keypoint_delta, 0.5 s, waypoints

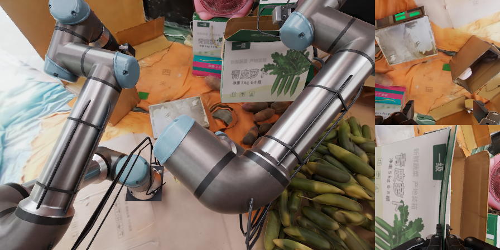R 318 476 620, -2 85 52, -9 -52 85, 4. L -270 535 574, 0 90 44, -100 -1 2, 88. Camera 1128, -2 88 47, 100 2 0

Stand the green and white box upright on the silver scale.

R341590574494499499492505491
